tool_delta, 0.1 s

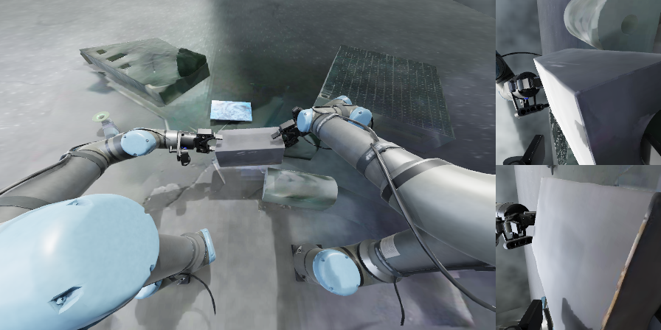R 127 503 385, -85 43 -30, 43 90 6, 88. L -115 511 386, 94 30 13, -31 95 2, 88. Camera 775, 1 88 47, 100 -1 0

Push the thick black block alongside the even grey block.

R509490513501500500500 L493503485500499501499
